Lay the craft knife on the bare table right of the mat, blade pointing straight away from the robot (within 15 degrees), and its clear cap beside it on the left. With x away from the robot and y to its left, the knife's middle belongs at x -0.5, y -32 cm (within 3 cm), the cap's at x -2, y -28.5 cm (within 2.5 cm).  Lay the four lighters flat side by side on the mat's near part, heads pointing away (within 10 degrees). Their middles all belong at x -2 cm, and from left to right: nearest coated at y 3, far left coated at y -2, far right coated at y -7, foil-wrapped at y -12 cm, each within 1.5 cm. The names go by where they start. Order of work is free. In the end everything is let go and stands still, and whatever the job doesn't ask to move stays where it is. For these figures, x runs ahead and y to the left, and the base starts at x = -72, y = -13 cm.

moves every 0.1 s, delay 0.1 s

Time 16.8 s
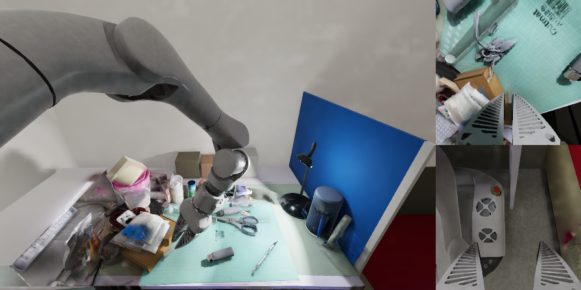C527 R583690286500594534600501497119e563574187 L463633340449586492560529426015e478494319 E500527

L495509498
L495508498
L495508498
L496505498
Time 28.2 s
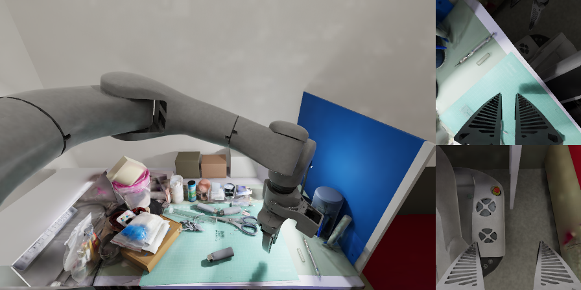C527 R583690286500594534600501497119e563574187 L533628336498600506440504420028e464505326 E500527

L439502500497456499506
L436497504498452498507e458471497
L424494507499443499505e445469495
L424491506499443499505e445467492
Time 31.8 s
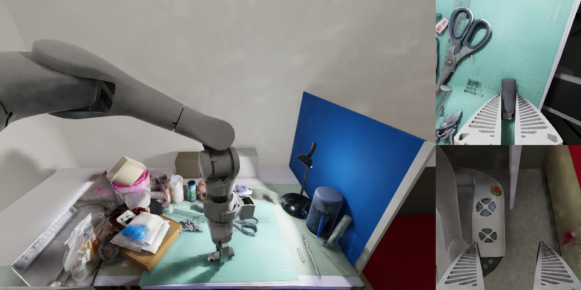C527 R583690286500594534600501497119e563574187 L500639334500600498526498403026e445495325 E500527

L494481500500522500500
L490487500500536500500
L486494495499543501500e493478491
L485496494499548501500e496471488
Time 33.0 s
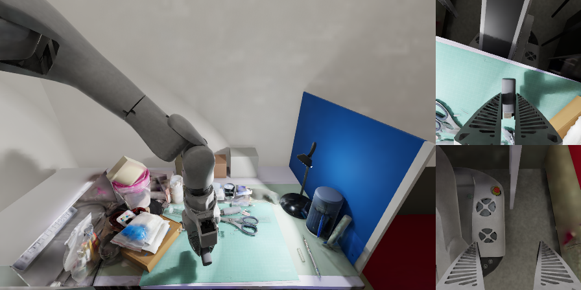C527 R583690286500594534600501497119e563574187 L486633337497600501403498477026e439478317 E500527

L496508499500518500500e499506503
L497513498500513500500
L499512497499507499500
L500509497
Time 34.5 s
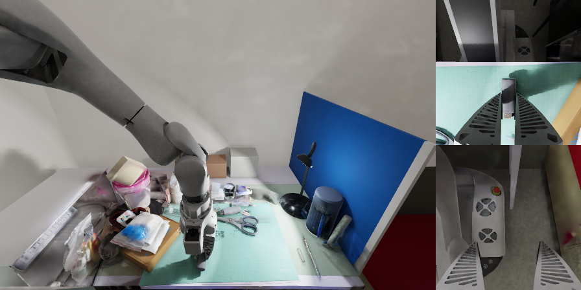C527 R583690286500594534600501497119e563574187 L485639336498600501400498502027e439481319 E500527

L500488500500500500507
L500476500
L503471511498515500500
L506470524497530500500
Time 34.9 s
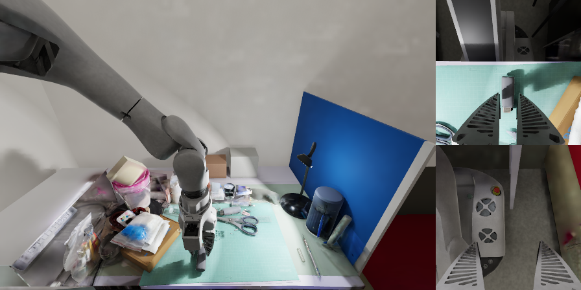C527 R583690286500594534600501497119e563574187 L485633337498600501400498506035e439479318 E500527

L505482533497539501500
L505493533496543501500
L504500529494544502500e524532518
L504502528494544503500e523536518
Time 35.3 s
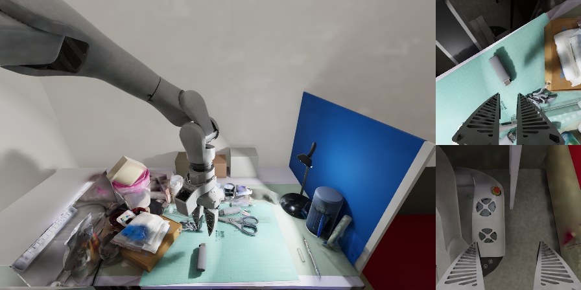C527 R583690286500594534600501497119e563574187 L489626353498600500419498559035e445481319 E500527

L502504526494543505500
L503503530494547505500e539517505
L503501537495553506500e550506497
L504497544495561508500e555502493
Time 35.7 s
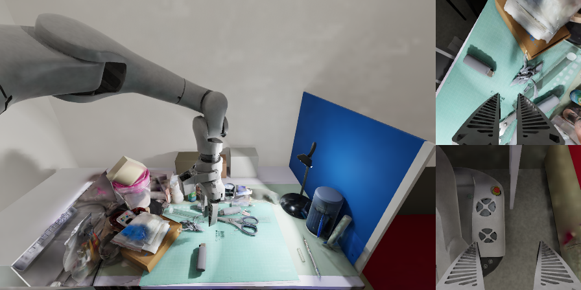C527 R583690286500594534600501497119e563574187 L491628363495600498454499589035e454489323 E500527

L504494547496567510500e554502491
L502491546496571512500e550503490
L498491535496562512500e540504491
L497492524497548511500e528504493
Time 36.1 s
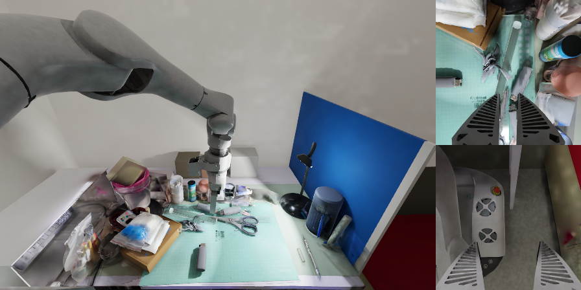C527 R583690286500594534600501497119e563574187 L494629378489599503515499599035e466490322 E500527

L503495510499522505500
L505498502500505500500
L501498501
hold
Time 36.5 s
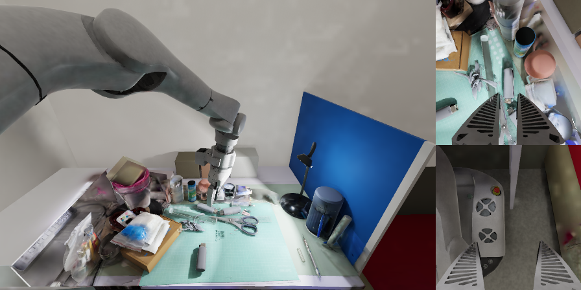C527 R583690286500594534600501497119e563574187 L495628381484599505545503589035e472491320 E500527

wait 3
L499503500
L499507500
L497511500
L497515499
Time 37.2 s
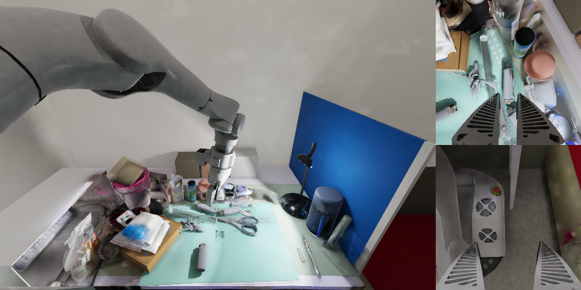C527 R583690286500594534600501497119e563574187 L494629382484599505545503589035e472491320 E500527

L497516500e508510500
L497517500e509510500
L501513500
L501511499
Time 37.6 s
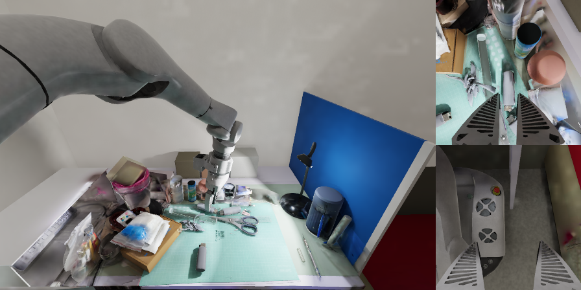C527 R583690286500594534600501497119e563574187 L492634382483598506545503589035e474494321 E500527

L500509500
L501508500
L501506500
L500504500
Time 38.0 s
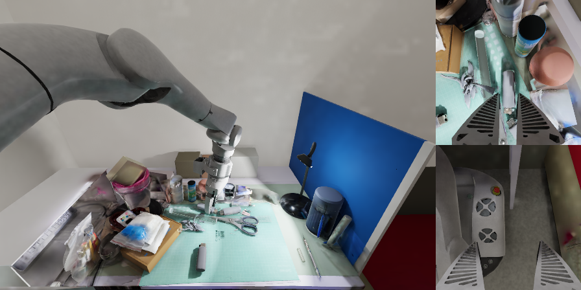C527 R583690286500594534600501497119e563574187 L492638382484599505545503589035e474497321 E500527

L500502500
hold
L501502500500500500483
L500502500500500500483
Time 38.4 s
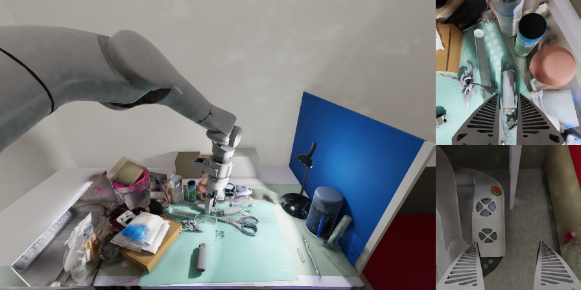C527 R583690286500594534600501497119e563574187 L492638382484599505545503589031e474497321 E500527

L500501500500500500492
L500501500500500500493e505501498
L500501500500500500493
hold
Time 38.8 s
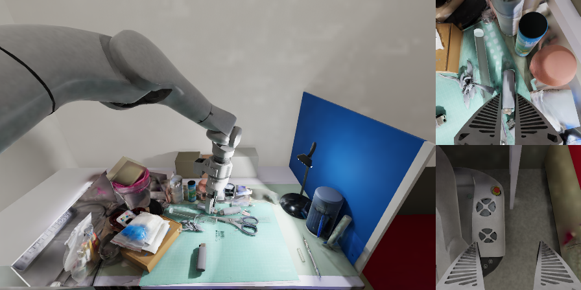C527 R583690286500594534600501497119e563574187 L492638382484599505545503589026e475497321 E500527

hold
hold
L500488501
L500476501
L503470489500486500490
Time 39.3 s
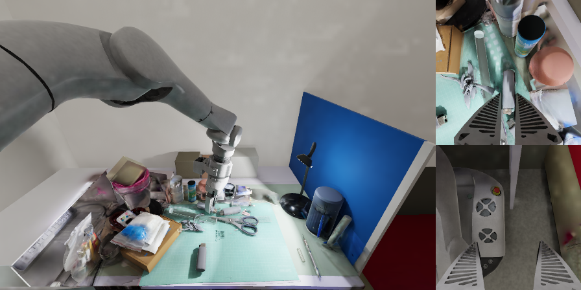C527 R583690286500594534600501497119e563574187 L492636382483598506545503589026e475495321 E500527

L506470478500472499490
L504481471500461500490
L504493469500456501490
L503499467500455501490
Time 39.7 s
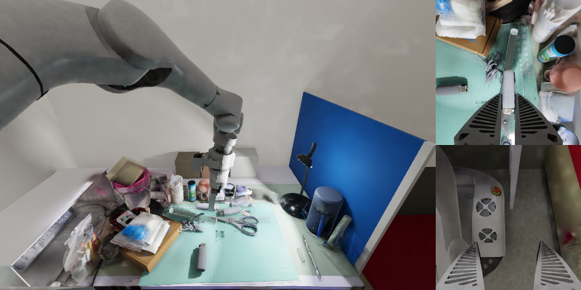C527 R583690286500594534600501497119e563574187 L494627373484599498504503600026e475490319 E500527

L504501465500455501490
L501500465499454501490
L500500465499455501490
L502499463499452501490e500483493
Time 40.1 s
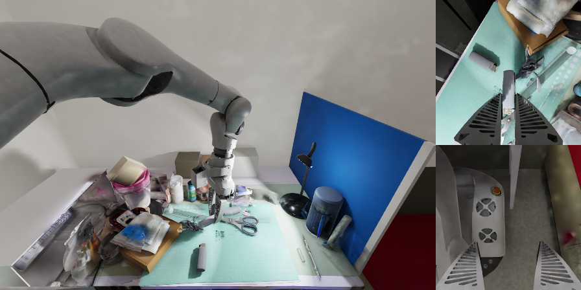C527 R583690286500594534600501497119e563574187 L496627361488599490447503585026e473492320 E500527

L504497459499445501490e504468485
L508495459501437501490e500457481
L506495457502428502490e492450479
L499502464501431504490e489457483
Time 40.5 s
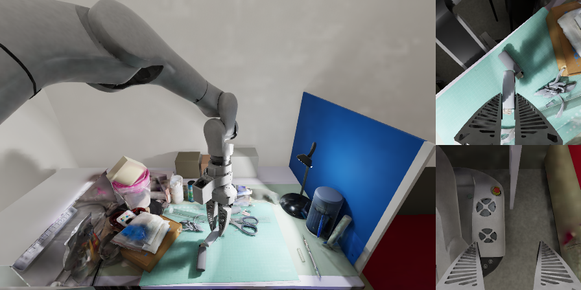C527 R583690286500594534600501497119e563574187 L500629349496599483420507560026e472488319 E500527

L491509471501436506490e487467487
L484518482500453507490e489484495
L483523490500473506490e492500502
L492514497500493502490
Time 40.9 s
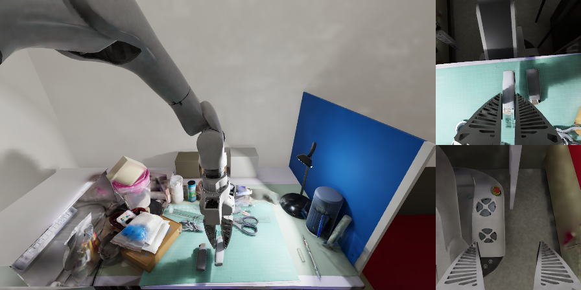C527 R583690286500594534600501497119e563574187 L498634340502599484400503506026e469481317 E500527

L502504499
L502500499
L502499500
L502499500
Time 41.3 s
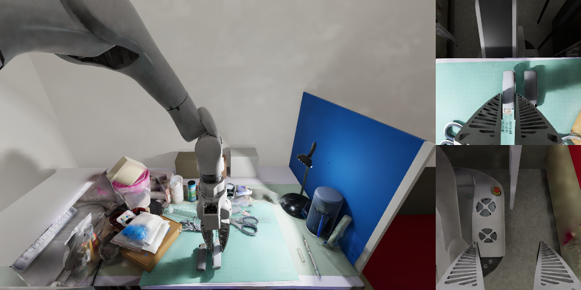C527 R583690286500594534600501497119e563574187 L497636340502599484400502503026e468482318 E500527

L502499499
L502500499
L502500499
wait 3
L500503500
L500506500
L501505500500500500514
L500503501501500500510
L500490503501499500508
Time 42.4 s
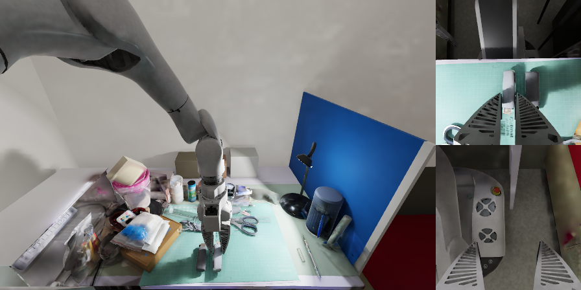C527 R583690286500594534600501497119e563574187 L498638339502599483400503503031e468482318 E500527

L500477502e488485495
L504473516502482500500e483481494
L507477528504464500500
L505487539505456502500
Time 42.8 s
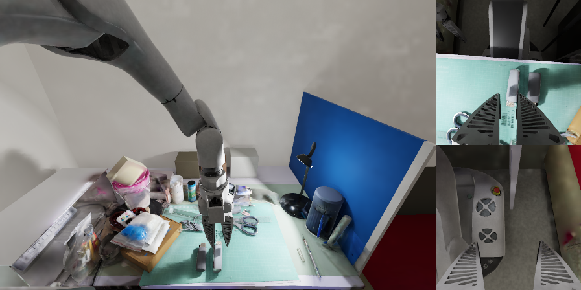C527 R583690286500594534600501497119e563574187 L500630342505599485401503486034e465478316 E500527

L503495541505455503500
L503500541505454504500e498499500
L503501538504455505500e501504502
L503502536503454505500
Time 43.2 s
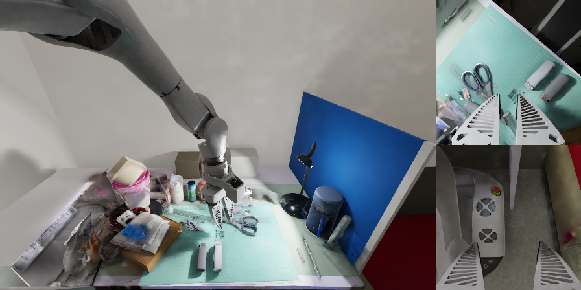C527 R583690286500594534600501497119e563574187 L504627358509600497429504429034e464475315 E500527

L502502538502454505500
L504502537502456505500
L504503536501457505500
L503503526500466505500e518529508
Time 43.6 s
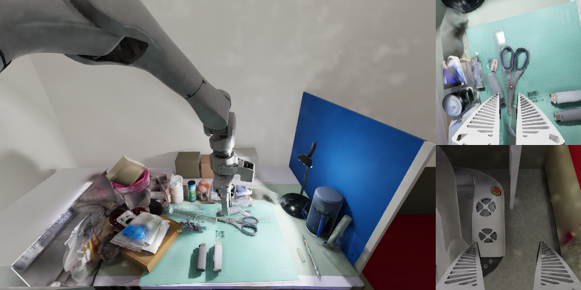C527 R583690286500594534600501497119e563574187 L506627372503600503487503401034e470481316 E500527

L502503519500475504500e514528507
L498505507499486502500
L498503501499496501500
L500501498
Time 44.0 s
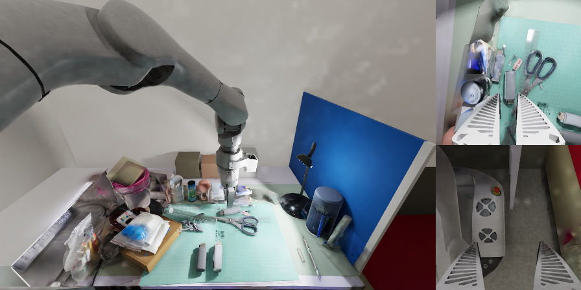C527 R583690286500594534600501497119e563574187 L507627378499600504516504401034e476489318 E500527

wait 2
L498501499
hold
L500509500502500493500
L501518500503500485500
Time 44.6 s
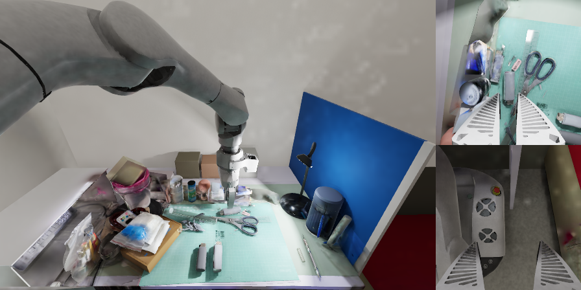C527 R583690286500594534600501497119e563574187 L508628378500600504516504401034e475490319 E500527

L502521500501500488500
L503522501500499495500
L502517501
L501510501
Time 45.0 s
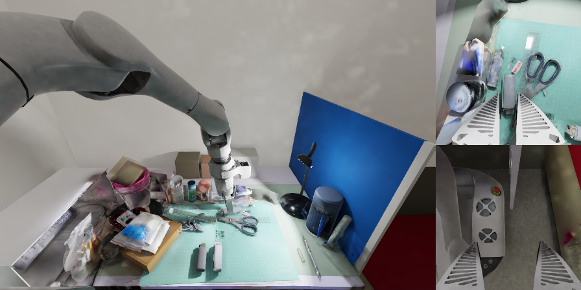C527 R583690286500594534600501497119e563574187 L509636378512599505516503401034e465491322 E500527

L501505502
L500504502
L500502502
L500501503
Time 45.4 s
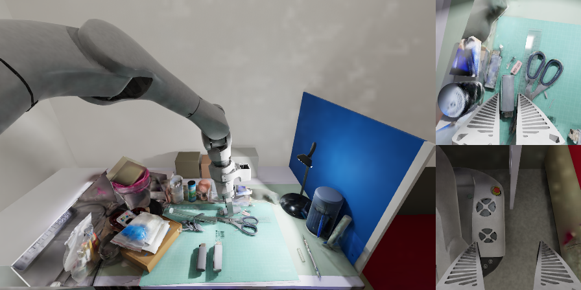C527 R583690286500594534600501497119e563574187 L509638378512599505516503401034e465493323 E500527

L500501503500500500485
L500501502500500500485
L499501501500500500492e495501501
L500500500500500500493e495501501
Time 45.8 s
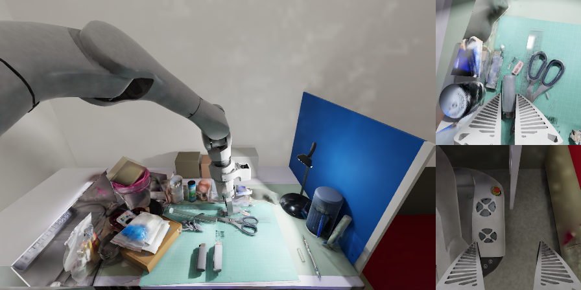C527 R583690286500594534600501497119e563574187 L509638378512599505516503401026e465493323 E500527

L499501500500500500493
L499500499500500500493
L500500499
hold
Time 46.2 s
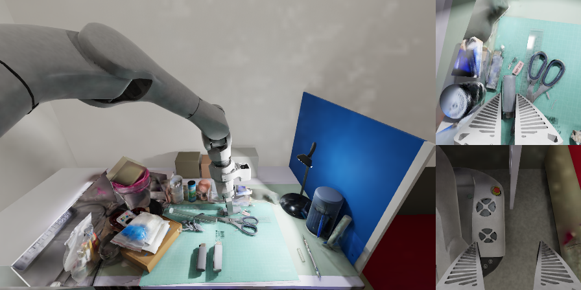C527 R583690286500594534600501497119e563574187 L509638379512599506516504401026e464493323 E500527

hold
L500488500
L500477500
L502473487500517500490
L503477472500533500490
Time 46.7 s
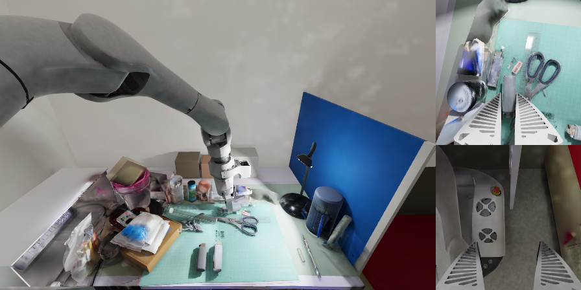C527 R583690286500594534600501497119e563574187 L509634377512599505512503401026e463490322 E500527

L504486464500541499504e480479494
L505492463500544499500e481487497
L505497459499544499490
L504498458499545499490
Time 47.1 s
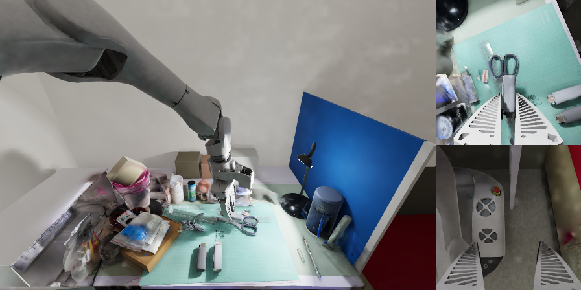C527 R583690286500594534600501497119e563574187 L509630364512599498455503411026e458483320 E500527

L503498459499545499504
L504497458499545500500
L503499459499544500500
L502500460499544500490e501504502
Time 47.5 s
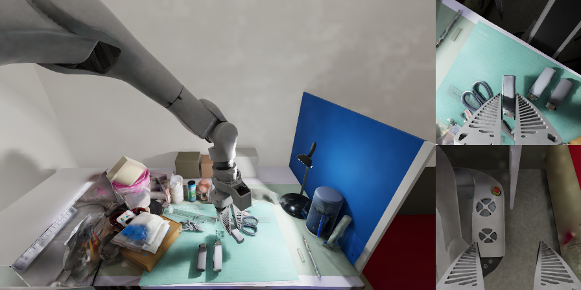C527 R583690286500594534600501497119e563574187 L510629349508599491410503456026e457481319 E500527

L502505467499535500490e500508504
L503510473498525500504
L502517485499514500500
L504520494499505499500
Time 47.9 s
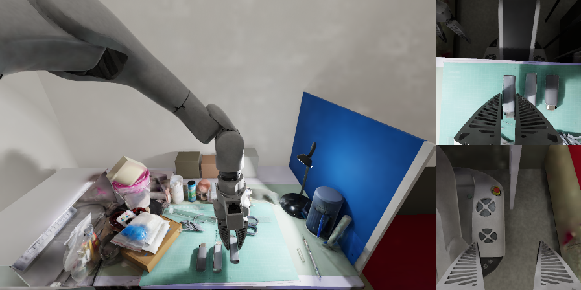C527 R583690286500594534600501497119e563574187 L510632338502599488400502499026e459483320 E500527

L502515498500501499490
L500510499
L501505501500500500504
L500504501
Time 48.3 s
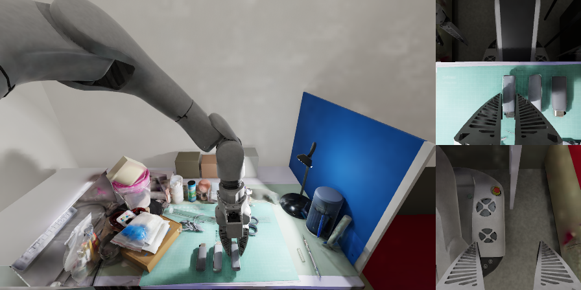C527 R583690286500594534600501497119e563574187 L511637337503599487400503502026e460486322 E500527

L500502501
L500501500500500500490
hold
L500500501500500500504
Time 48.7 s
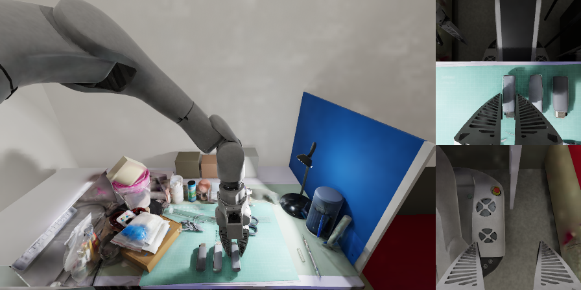C527 R583690286500594534600501497119e563574187 L511638337503599487400503502026e461487322 E500527

L500500501500500500514
L500500501500500500511
L500489501500500500507
L500479501
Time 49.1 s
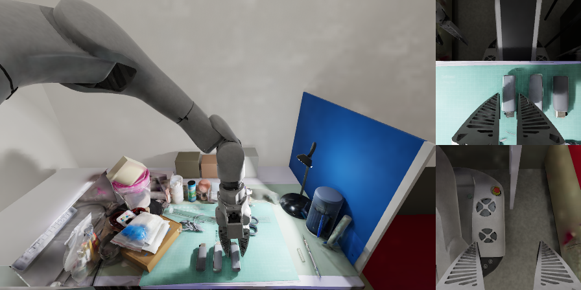C527 R583690286500594534600501497119e563574187 L511638337503599487400503502035e461487322 E500527

L505474519504501501510
L509475537507501501510
L513484551510500501518
L513493556511500501514
